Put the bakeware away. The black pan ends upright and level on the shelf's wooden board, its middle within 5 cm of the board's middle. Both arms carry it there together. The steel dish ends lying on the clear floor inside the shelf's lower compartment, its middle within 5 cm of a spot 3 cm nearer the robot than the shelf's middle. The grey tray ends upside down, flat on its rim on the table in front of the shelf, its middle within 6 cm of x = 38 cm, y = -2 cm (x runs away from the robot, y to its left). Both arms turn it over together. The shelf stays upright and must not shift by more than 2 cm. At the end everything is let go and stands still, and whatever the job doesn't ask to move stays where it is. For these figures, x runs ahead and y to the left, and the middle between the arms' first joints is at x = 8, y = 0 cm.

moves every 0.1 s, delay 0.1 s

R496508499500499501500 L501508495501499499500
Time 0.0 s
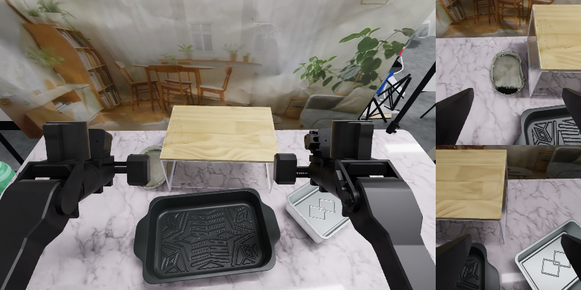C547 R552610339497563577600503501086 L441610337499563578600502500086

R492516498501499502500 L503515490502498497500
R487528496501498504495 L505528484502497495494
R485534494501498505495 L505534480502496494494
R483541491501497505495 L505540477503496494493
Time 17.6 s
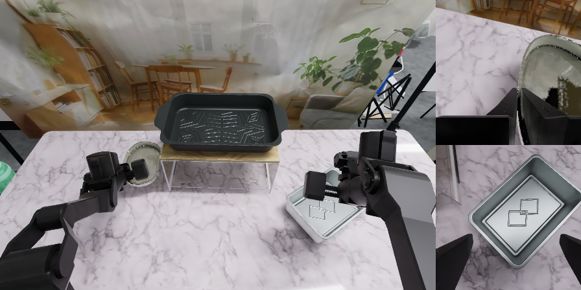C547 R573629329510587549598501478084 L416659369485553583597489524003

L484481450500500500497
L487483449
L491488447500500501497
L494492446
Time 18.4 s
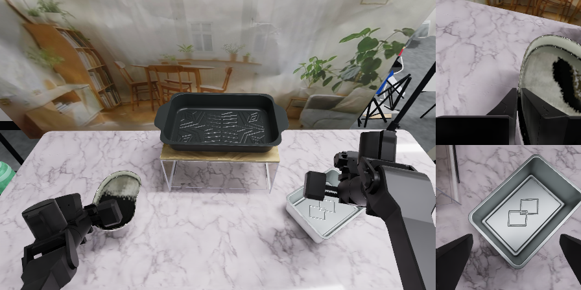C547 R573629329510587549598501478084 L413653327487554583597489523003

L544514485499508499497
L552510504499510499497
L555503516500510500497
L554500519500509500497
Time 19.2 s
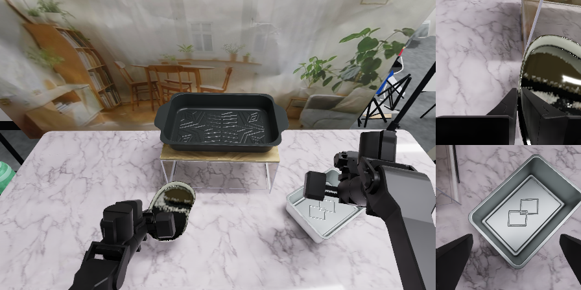C547 R573629329510587549598501478084 L454659332507556582599490498003

L555497502503507499497
L553496499503506499497
L545497496503505499497
L538497495502504498497
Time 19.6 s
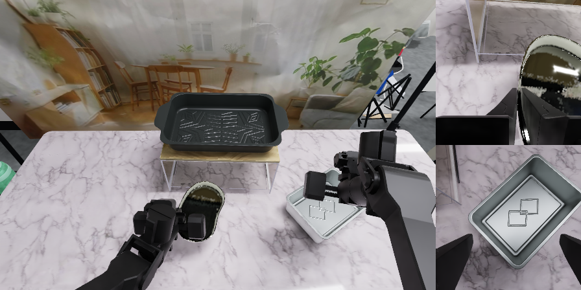C547 R573629329510587549598501478084 L475659331514554583599491489003

L527497496502503498497
L520497496502503499497
L510497498
L504497500
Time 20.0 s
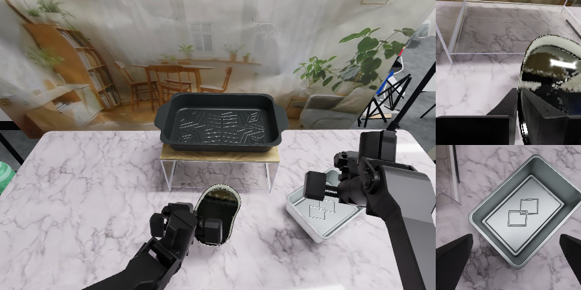C547 R573629329510587549598501478084 L483659330518553583598490485003

L501497502
L501497502
L502496501
L501497500
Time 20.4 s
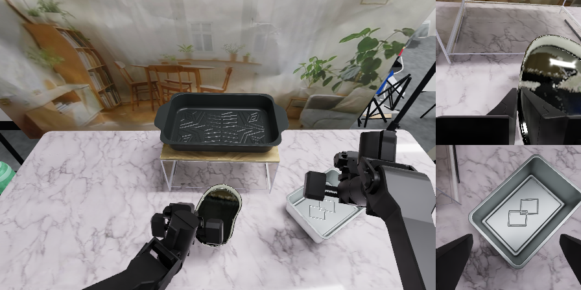C547 R573629329510587549598501478084 L483659330518552583598490485003

hold
hold
hold
L501501508500498498497
L501502516500495497497
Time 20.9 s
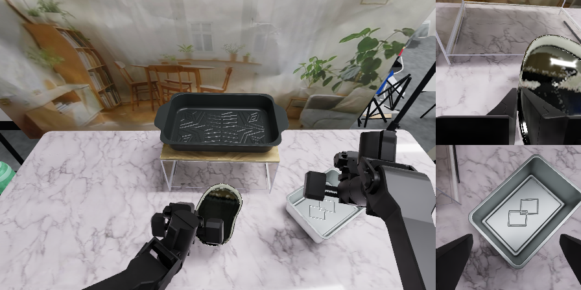C547 R573629329510587549598501478084 L483659331518552583598489486003

L503505525501493495497
L503507530501492493497
L502510533500491493497
L502511535500491493497
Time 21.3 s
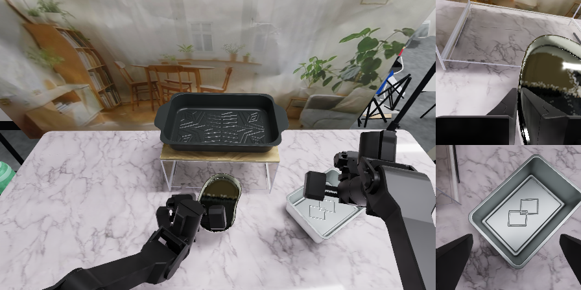C547 R573629329510587549598501478084 L484662342512550586598481497003

L502511536501492494497
L502510536501494496497
L502507534501496497497
L503505532501497498497
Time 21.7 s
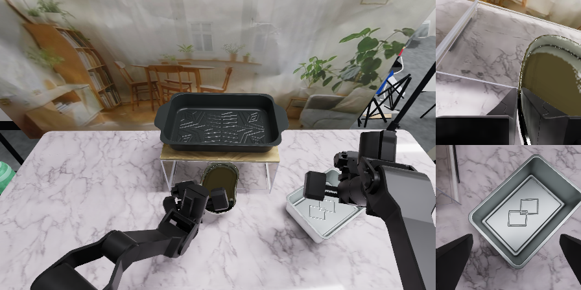C547 R573629329510587549598501478084 L485666356507549587597475506003

L502505527
L502504522
L500505515
L500503512500499499497
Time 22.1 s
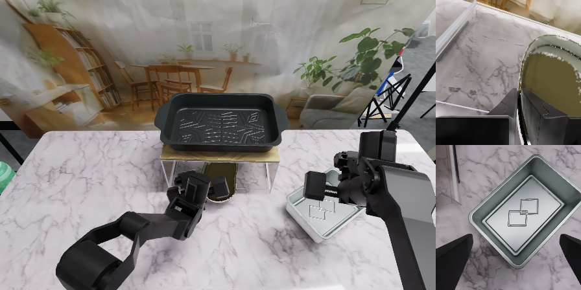C547 R573629329510587549598501478084 L485668365507548587596474507003

L500502506
hold
hold
hold
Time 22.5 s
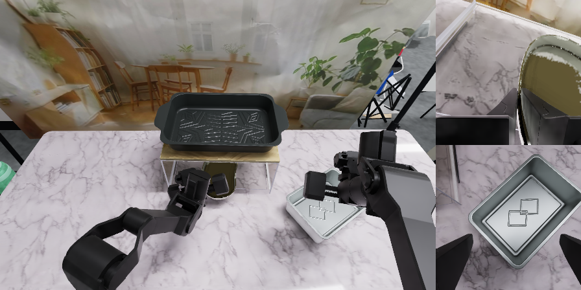C547 R573629329510587549598501478084 L485669367506548587596473508003

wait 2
L500503499
L500504500
L500505499
L500504500
L500504500
